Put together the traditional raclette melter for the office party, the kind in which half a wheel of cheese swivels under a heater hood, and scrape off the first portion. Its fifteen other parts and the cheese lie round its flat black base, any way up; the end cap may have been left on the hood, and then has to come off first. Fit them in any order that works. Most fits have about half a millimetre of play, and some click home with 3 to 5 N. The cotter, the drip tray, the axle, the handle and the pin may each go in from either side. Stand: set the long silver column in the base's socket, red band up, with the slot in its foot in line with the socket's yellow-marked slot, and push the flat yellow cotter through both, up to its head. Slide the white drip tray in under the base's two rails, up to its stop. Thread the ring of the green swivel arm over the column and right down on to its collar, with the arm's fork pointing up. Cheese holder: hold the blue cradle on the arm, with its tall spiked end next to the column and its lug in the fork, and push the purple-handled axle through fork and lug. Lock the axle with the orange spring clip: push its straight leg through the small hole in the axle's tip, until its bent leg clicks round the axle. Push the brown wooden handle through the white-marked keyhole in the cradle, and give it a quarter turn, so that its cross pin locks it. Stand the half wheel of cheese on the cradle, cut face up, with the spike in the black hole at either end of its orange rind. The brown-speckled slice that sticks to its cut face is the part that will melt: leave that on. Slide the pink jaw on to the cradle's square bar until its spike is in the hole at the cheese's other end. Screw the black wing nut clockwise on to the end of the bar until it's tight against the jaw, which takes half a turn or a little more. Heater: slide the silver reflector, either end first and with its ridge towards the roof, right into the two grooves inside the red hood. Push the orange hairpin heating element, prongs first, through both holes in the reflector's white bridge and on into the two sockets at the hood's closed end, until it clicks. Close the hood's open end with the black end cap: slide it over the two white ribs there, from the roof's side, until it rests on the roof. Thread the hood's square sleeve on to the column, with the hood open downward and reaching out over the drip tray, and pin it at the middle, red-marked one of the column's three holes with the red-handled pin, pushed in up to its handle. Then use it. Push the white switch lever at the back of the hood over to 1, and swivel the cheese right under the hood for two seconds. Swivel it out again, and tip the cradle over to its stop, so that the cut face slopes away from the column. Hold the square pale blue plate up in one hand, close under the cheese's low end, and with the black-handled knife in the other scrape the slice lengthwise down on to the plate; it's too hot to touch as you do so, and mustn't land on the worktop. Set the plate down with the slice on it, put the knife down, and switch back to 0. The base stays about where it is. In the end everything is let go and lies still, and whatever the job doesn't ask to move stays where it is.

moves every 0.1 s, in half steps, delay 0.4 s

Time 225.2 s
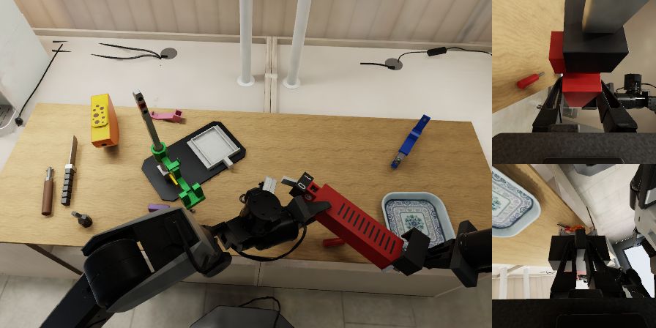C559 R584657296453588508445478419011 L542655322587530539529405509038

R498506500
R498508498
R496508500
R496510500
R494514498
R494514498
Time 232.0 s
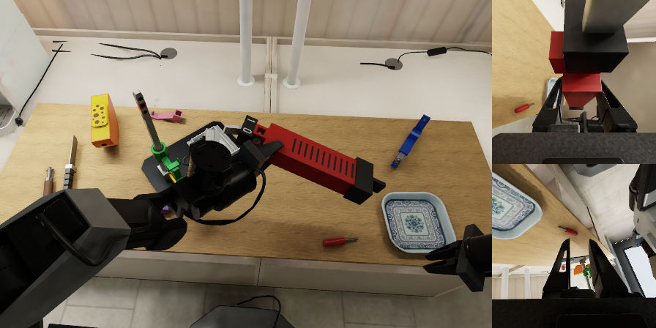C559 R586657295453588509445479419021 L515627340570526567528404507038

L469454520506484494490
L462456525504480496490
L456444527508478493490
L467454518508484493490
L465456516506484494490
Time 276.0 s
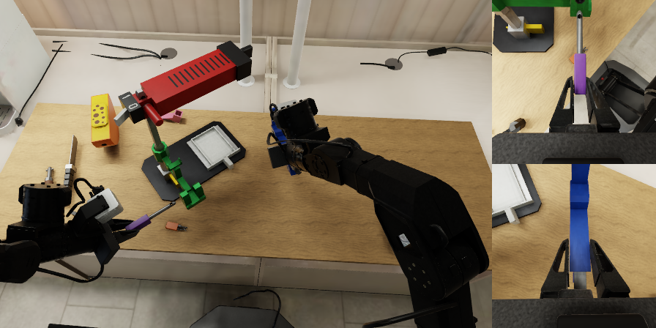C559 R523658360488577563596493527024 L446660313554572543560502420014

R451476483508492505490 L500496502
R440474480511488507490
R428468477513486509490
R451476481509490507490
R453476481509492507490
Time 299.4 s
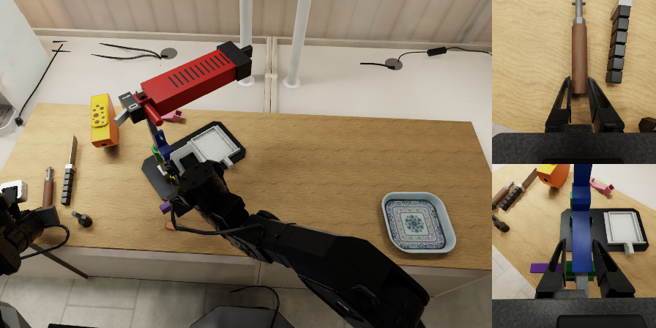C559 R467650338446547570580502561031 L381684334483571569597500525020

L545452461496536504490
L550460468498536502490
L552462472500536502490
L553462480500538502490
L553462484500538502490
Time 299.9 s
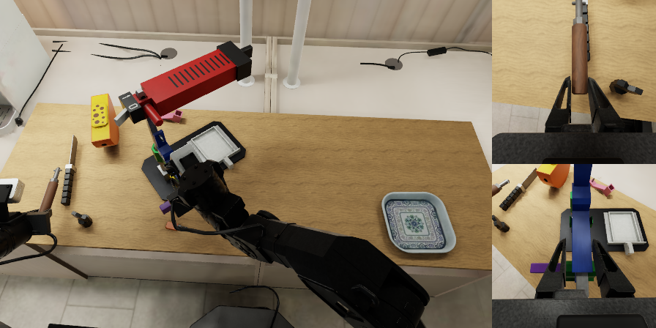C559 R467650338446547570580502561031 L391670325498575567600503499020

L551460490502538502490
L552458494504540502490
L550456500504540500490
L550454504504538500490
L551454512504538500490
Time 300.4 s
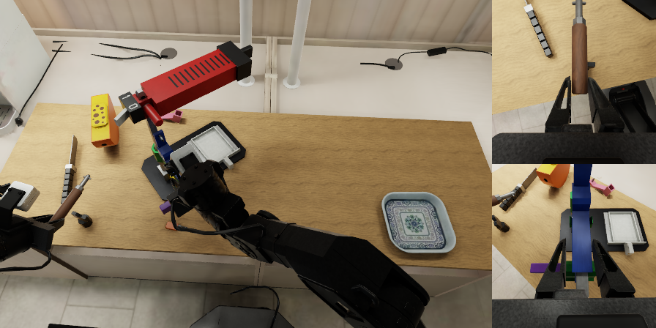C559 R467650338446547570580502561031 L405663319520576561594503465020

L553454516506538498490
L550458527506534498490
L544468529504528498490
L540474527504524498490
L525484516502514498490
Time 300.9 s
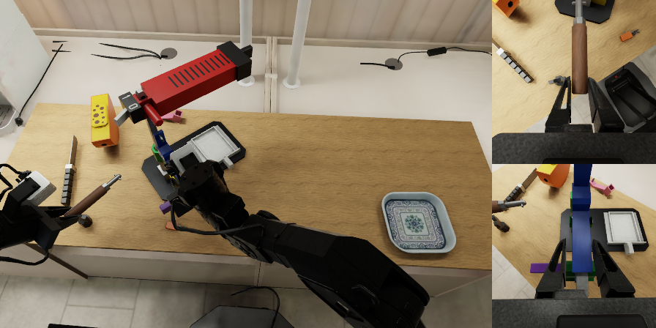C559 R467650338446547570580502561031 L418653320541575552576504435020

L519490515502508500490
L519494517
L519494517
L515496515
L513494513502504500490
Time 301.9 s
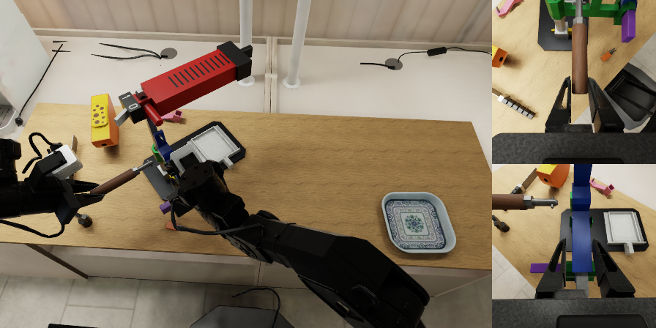C559 R467650338446547570580502561031 L429648327551573545563504422020

L500496504
L500496502
L500496502
hold
L498500502504502498490
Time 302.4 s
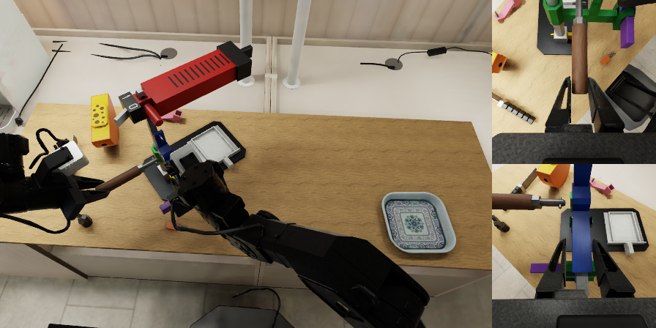C559 R467650338446547570580502561031 L431647329552573544562503422020

L496504502504504496490
L496506502504504496490
L496506502502502494490
L502502504
L505500508502500500490
L506500506
L504500500
hold
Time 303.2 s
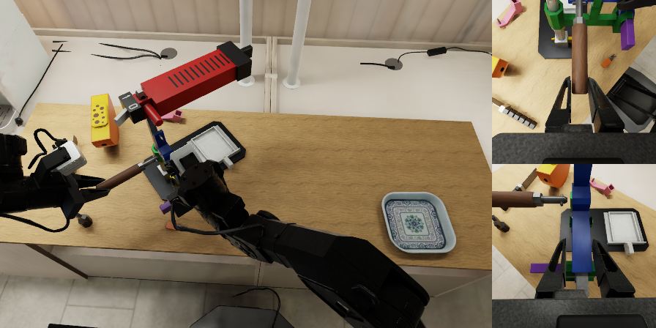C559 R467650338446547570580502561031 L431648330555570545560504420020

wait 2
L502502496
L502502494
L504502500
L506498506
L506498506
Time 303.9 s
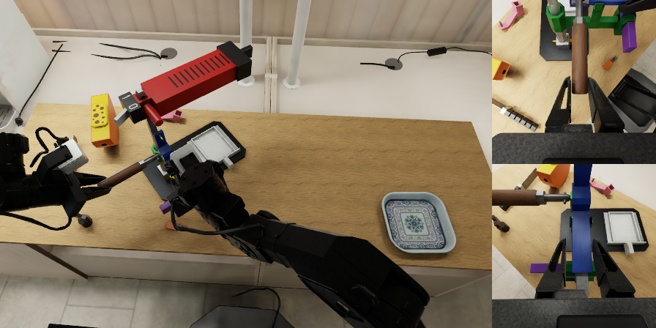C559 R467650338446547570580502561031 L432648331555570546560505420020

L506498506
L507498508
L507498508
L506500506
L506498506
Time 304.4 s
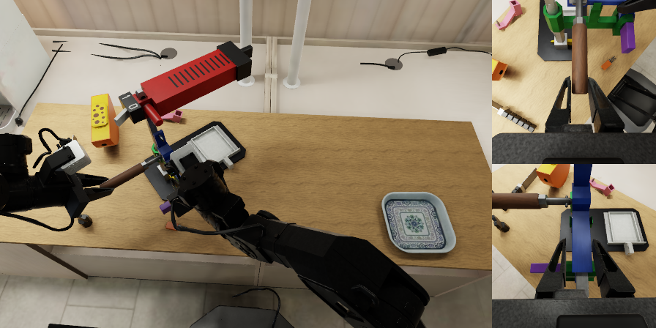C559 R467650338446547570580502561031 L433648331555570545560504420020

L506500506
L506500506
L511500507
L513498509
L513498509
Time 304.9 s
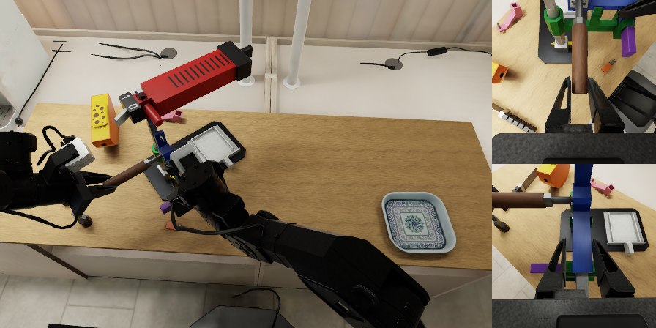C559 R467650338446547570580502561031 L434648332555570546560505420020

L513500509
L515500511
L513500511
L511500509
L509500507
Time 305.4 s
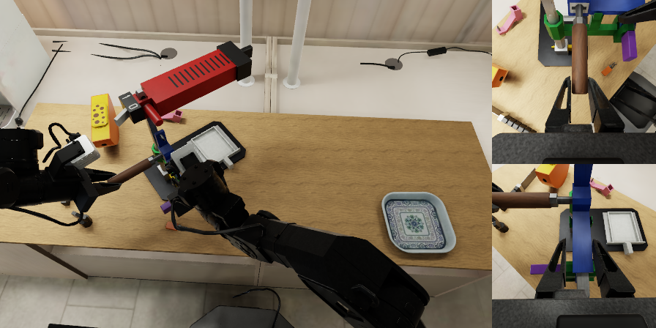C559 R467650338446547570580502560031 L437648334555570546561504421020

L508500505
L506500506
L508500505
L509500507
L506500506
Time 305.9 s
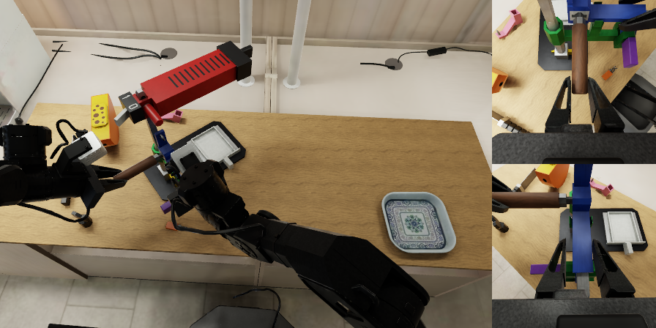C559 R467650338446547570580502560031 L439648335555570546560505420020

L506500506
L504500504
hold
hold
hold
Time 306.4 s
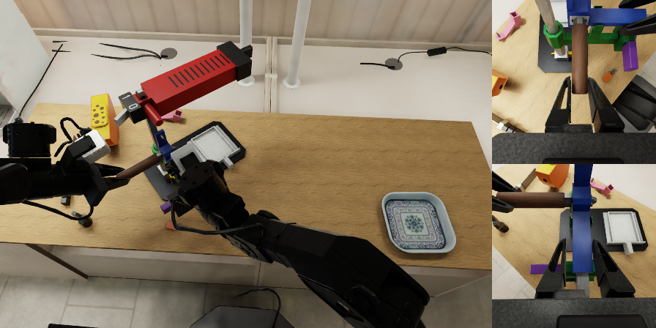C559 R467650338446547570580502560031 L440648336555570546560505420020

L502500500506500506490
L502500498515502511490
L500498498521502515490
L500500498521502515490
L502500498521502517490
L502498498523500516490
L502498498523500514490
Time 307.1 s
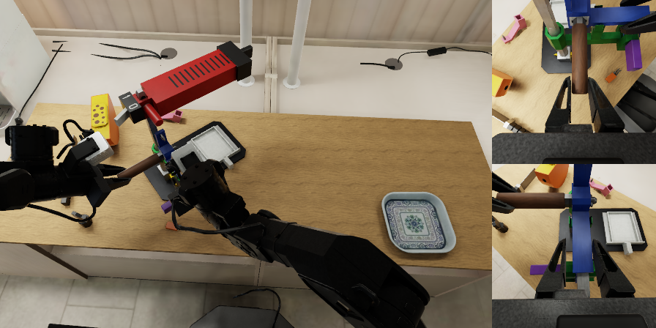C559 R468650338446547570580502560031 L440648337551569551560515421020

L500500498521502515490
L500498498521502517490
L502498498521502517490
L502498498523502516490
L502498498523502514490
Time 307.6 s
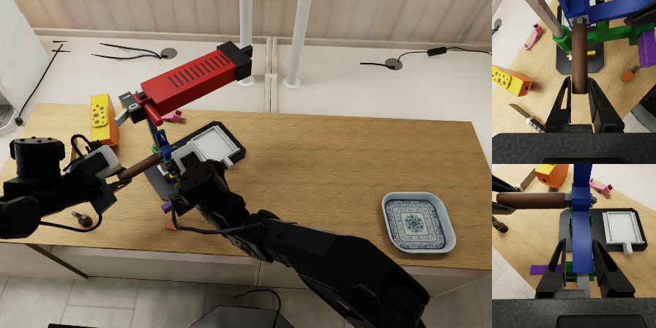C559 R468650338446547570580502560031 L440648337542565563556535425020

L502500498521502515490
L502502498521502517490
L502502498521502517490
L502502498521502515490
L502502496517502513490
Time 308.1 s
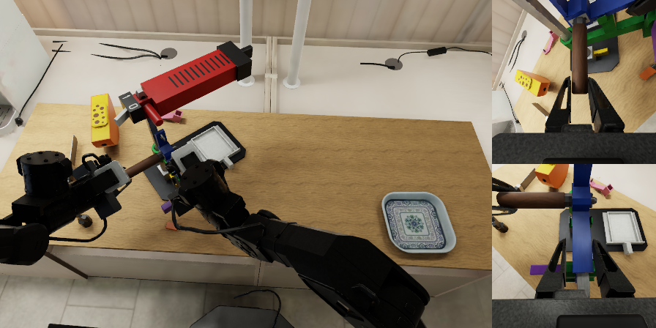C559 R468650338446547570580502560031 L440648337533557576548559435020

L502502496515502511490
L502502498507500508490
hold
hold
hold
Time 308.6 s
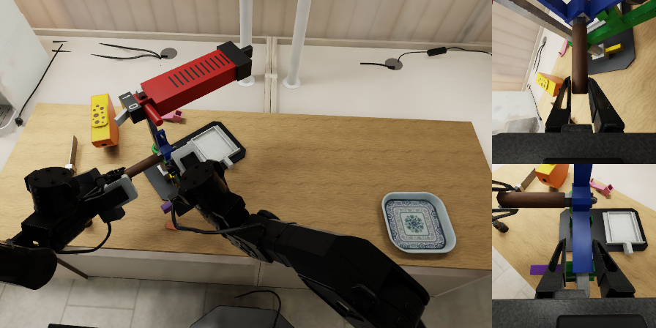C559 R467650338446547570580502560031 L439648337526546584539575447020

hold
L502500500500502500515
L502500500500502500515
L500500498500500500510
hold
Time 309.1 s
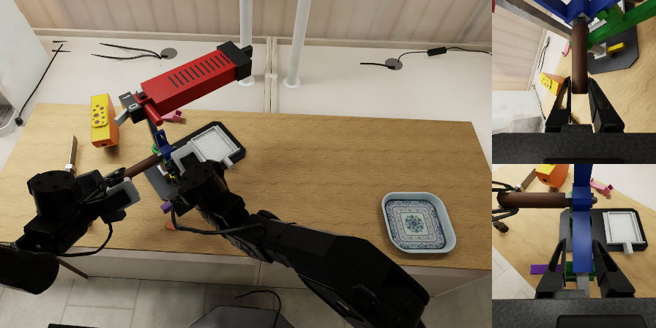C559 R467650338446547570580502560031 L440648337526546585538576447020

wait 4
L496498502494500494500
L496496504487498487500
L496490506481496481500
L498492504477498480500
L496492504475498480500
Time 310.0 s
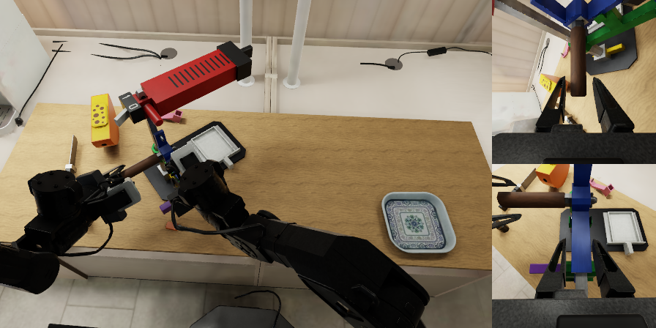C559 R467650338446547570580502560031 L440648337528548583538574445033

L496494504475498480500
L496494506475498480500
L496496506475498480500
L494496506475496480500
L496498504473496480500
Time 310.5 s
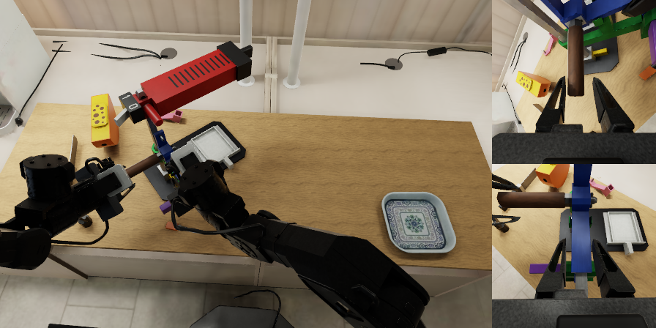C559 R467650338446547570580502560031 L441648337535559573549554432033

L496498504475498480500
L496498506475498480500
L494498506477498484500
L496498506481498487500
L496498504491498493500
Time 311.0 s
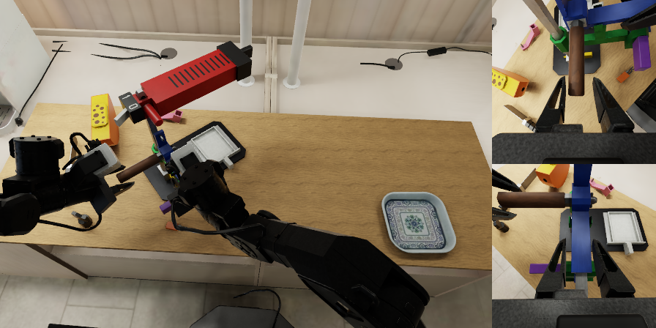C559 R467650338446547570580502560031 L441648336548567556558524422033

L496500504
hold
hold
hold
L500500500500500498476
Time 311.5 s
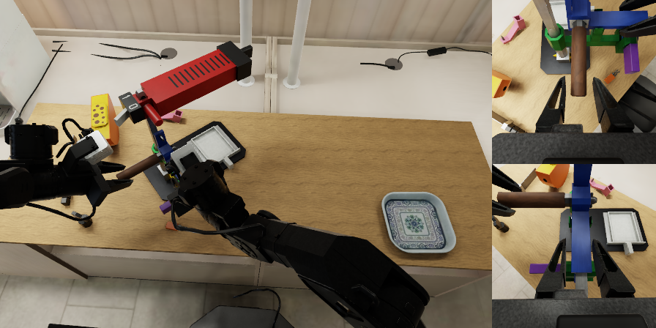C559 R467650338446547570580502560031 L440648337554569548560508421033

L500500500498500500476
L500500500498498500488
L500498502500500500491
L500500500500500500491
L500500500500500500491
hold
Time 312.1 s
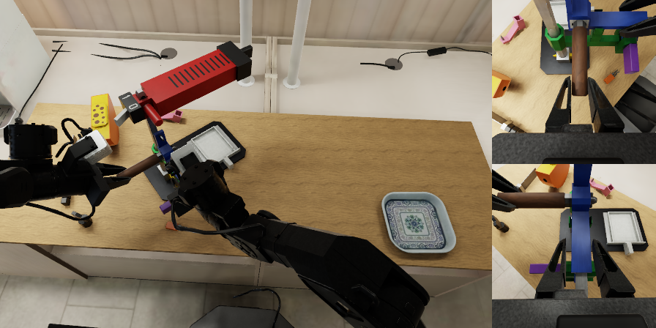C559 R467650338446547570580502560031 L440648337554569548561507421020

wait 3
L502500500508500505490
L502500498515502511490
L500500496519502517490
L500500498521500517490
L502500498521500517490
L500500496521500517490
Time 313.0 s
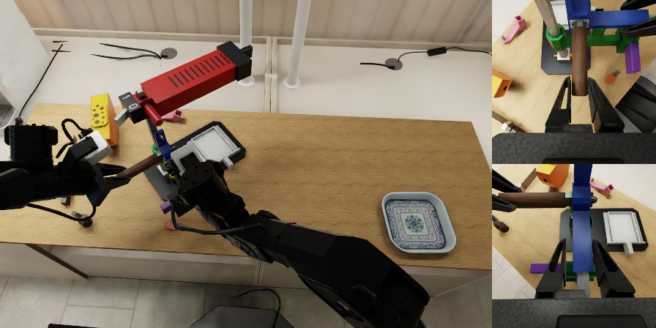C559 R467650338446547570580502560031 L440648337553569550560511421020

L500500496521500517490
L500500496521500517490
L502500498521500517490
L502500498521500517490
L500500498521502517490
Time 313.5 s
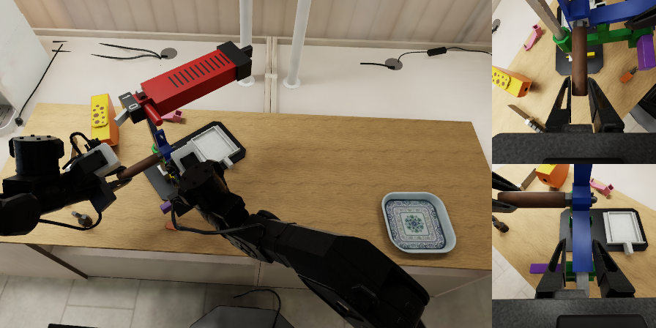C559 R467650338446547570580502560031 L440648337543565562557534425020

L500500498521502517490
L500500496521500515490
L500502496521500515490
L500502498521500517490
L502502500521500517490
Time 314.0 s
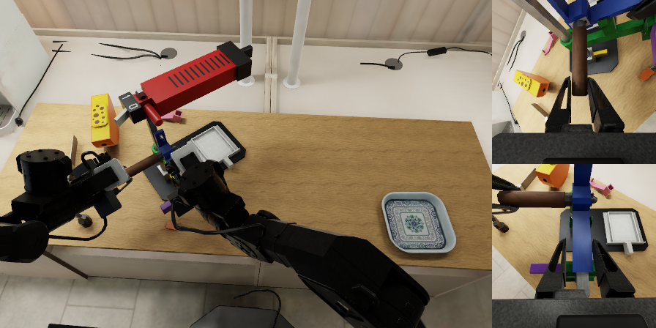C559 R467650338446547570580502560031 L440647337534558574549556433020

L502502498517500513490
L502502498515500511490
L500500498509500507490
hold
hold
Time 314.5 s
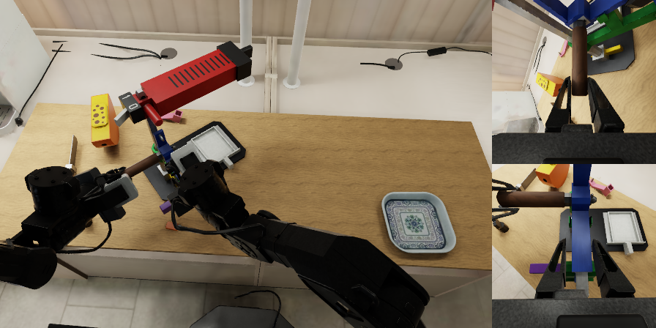C559 R467650338446547570580502560031 L440647337527546585540575447020

hold
L500500498500500500516
L500500500500500500516
L500502500500502500510
hold
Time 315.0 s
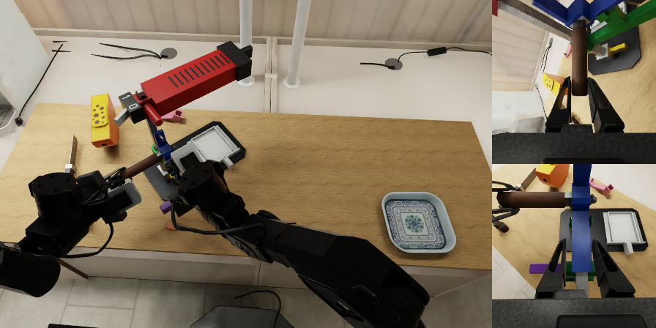C559 R467650338446547570580502560031 L440647337525544586537578449020

hold
hold
hold
hold
L492486474
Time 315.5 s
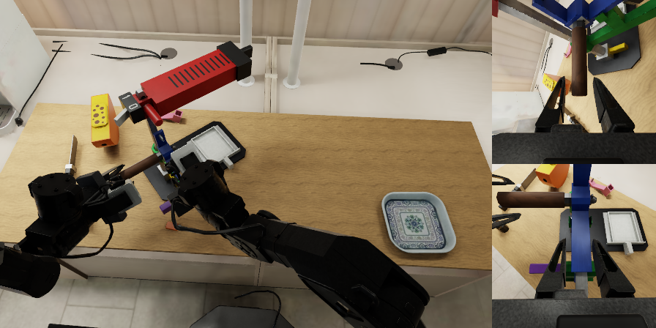C559 R467650338446547570580502560031 L440647337526544586537578449034

L483474451
L475466456497492492500
L470472472491484487500
L469484490485480483500
L470486502485476481500
L470490506484476479500
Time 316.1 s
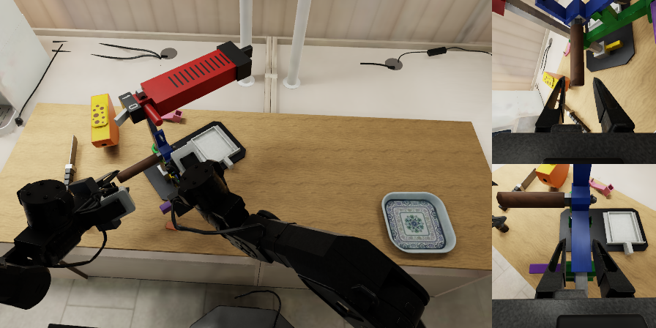C559 R467650338446547570580502560031 L438645332526545586538577449034

L470494508483476479500
L470496508481474479500
L472498508481474479500
L474498508481474479500
L474498508480474477500
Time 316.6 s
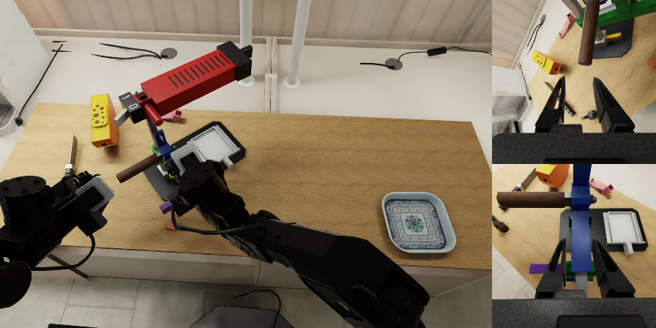C559 R467650338446547570580502560031 L430643329517555581561559447034

L474500508482474477500
L474500506483474479500
L478500504481474479500
L478500504481474479500
L480500503481474479500
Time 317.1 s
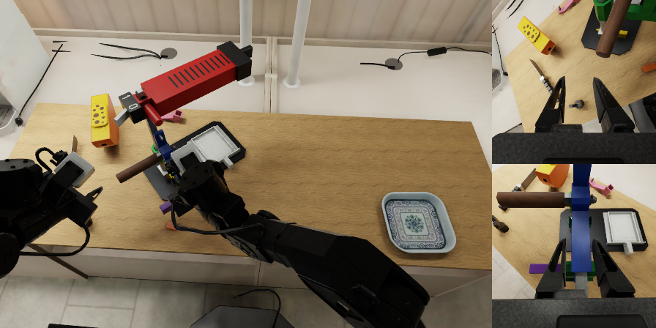C559 R467650338446547570580502560031 L425644330512566575581537454034

L480500503481472479500
L482500503481472479500
L482502501481474479500
L484502501481474479500
L484502501481472479500
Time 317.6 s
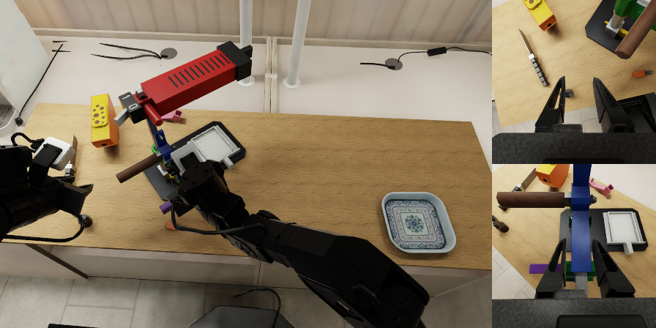C559 R467650338446547570580502560031 L420645330509576564595514471034

L486500501481474479500
L486502499481474479500
L488502499481472479500
L490502499481472479500
L492502501481474481500
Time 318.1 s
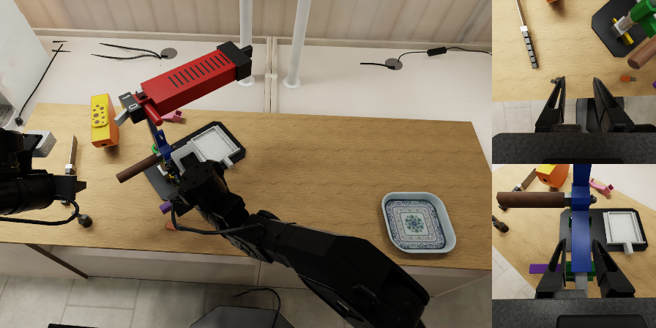C559 R467650338446547570580502560031 L416646330511586550599489497034

L492502501479474481500
L492502501479474479500
L492502501479472481500
L494502500479472481500
L498504500479474481500
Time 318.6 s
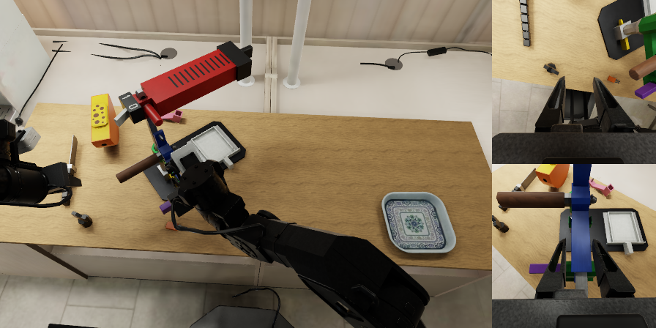C559 R467650338446547570580502560031 L414647329516591537593474524034

L498504500479474481500
L500504500479474481500
L502506502477474482500
L504506502477474482500
L504508504477476482500
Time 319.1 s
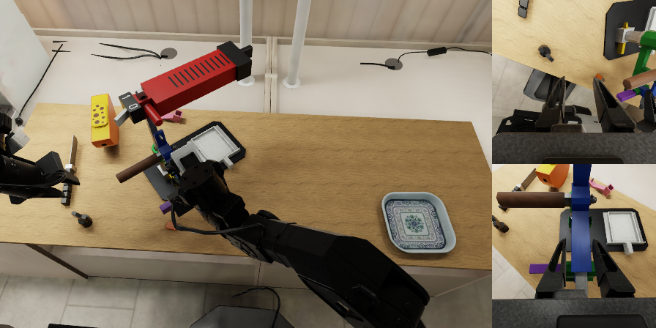C559 R467650338446547570580502560031 L414648328525594524579466551034

L506508504477476482500
L508510505475476482500
L510512505473476482500
L517516507473476482500
L521520507473478484500
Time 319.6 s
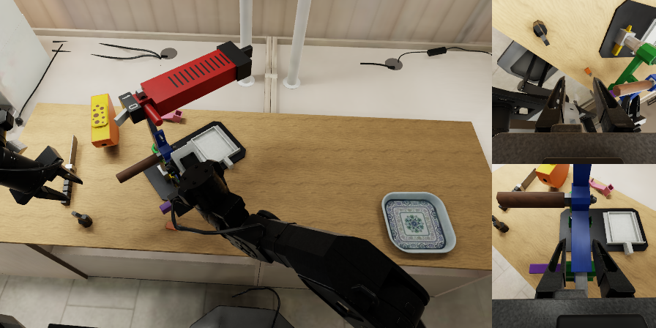C559 R467650338446547570580502560031 L416649329537592512558467575034

L528526504473480484500
L532530506473480484500
L540542499473484486500
L542546497477488490500
L540542493479492491500
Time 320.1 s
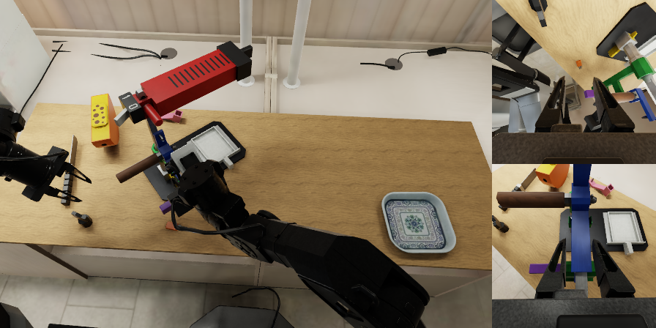C559 R467650338446547570580502560031 L419653330549587501537478590034

L526526494488496495500
L520520495492498497500
L520520493494498498500
L520518493
L518516493496500498500
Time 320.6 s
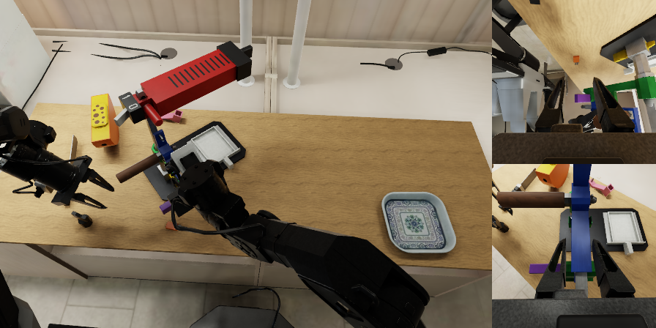C559 R467650338446547570580502560031 L429663329559580489524495597034

L514512493
L512512495496498500500
L512512495
L512512495496500498500
L510510495
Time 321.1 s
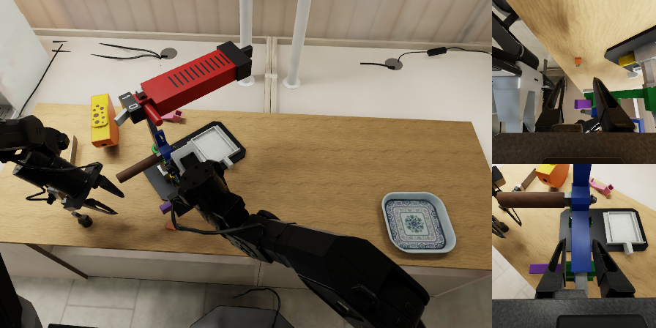C559 R467650338446547570580502560031 L432667328560579488523498597034

L506506498
L504502498
hold
hold
hold
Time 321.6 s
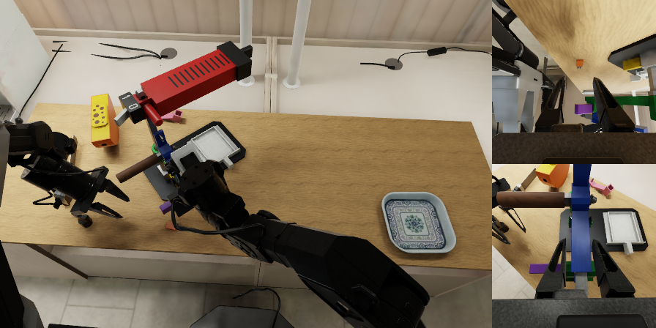C559 R467650338446547570580502560031 L434669327560579486522500598034

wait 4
R500500500500500500495
R500500500500500500495
R500500500500500500495
R500500500500500500495
hold
hold
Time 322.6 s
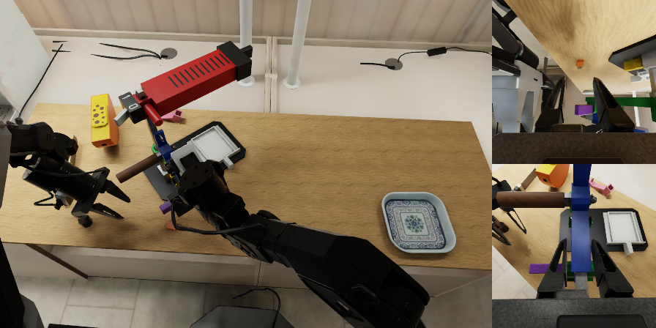C559 R467650338446547570580502560027 L435669327560579486522501598034

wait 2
R508498505500492500500
R517498511500484500500
R521502517500476500500
R523502520500472500500
R522502525500472500500
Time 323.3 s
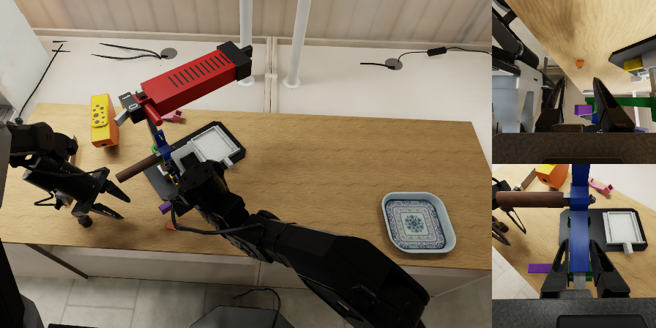C559 R467650338445547569579502562024 L435669327560579486522501598034

R522504527500472500500
R522502529500472500500
R516500527500474500500
R512500521500486500500
R509498519500488500500
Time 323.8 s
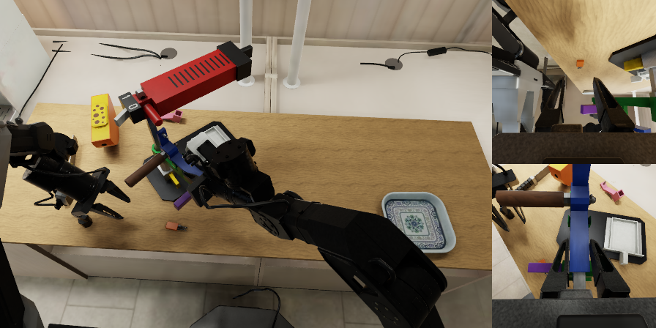C559 R472650343429547553561502579024 L435669327560579486522501598034

R507498518500486500500
R507496518500486502500
R507496516502488502500
R507498516502488500500
R507498516502488500500
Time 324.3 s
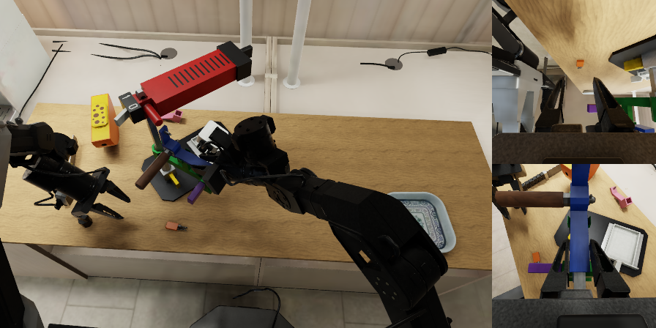C559 R475650347421547539546503589024 L435669327560579486522501598034

R505496514500490500500
R503496510
R500496506
R500498504
hold
